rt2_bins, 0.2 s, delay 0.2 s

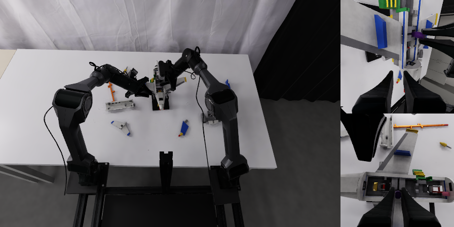R 429 4 144, 1 57 -82, 98 15 12, 10. L 363 71 136, 3 -74 -68, 8 -67 74, 16. Camera -191 -29 918, 49 -1 -87, 2 -100 2

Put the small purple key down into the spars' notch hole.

0 128 127 127 128 128 129 255 128 128 128 128 128 128 214
